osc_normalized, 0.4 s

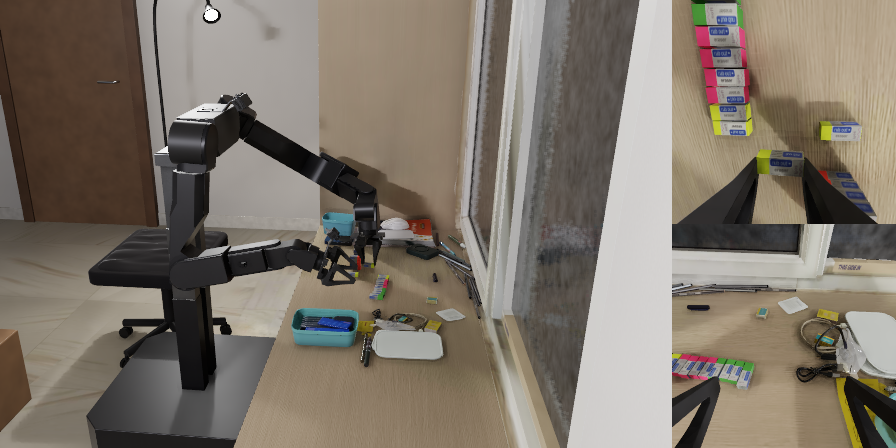R 446 -236 105, 94 -1 -34, 0 -100 3, 99. L 486 -20 46, 8 -16 -98, -98 14 -10, 33. Camera 545 -1772 813, -9 94 -34, 100 9 0

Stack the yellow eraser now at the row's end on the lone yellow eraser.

[0.000, 0.000, 0.000, 0.000, 0.000, 0.000, -0.98, -0.184, -0.033, -0.038, 0.004, -0.002, -0.003, 0.48]
